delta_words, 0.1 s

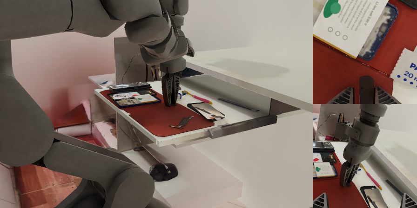R 42 165 845, 19 40 89, 95 -32 -6, 93. L 52 372 1105, 0 100 0, 59 0 81, 25. Camera 389, 0 33 95, 100 0 0

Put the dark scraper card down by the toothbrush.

R right 0 open 2 L away 2 tipaway 0 close 6
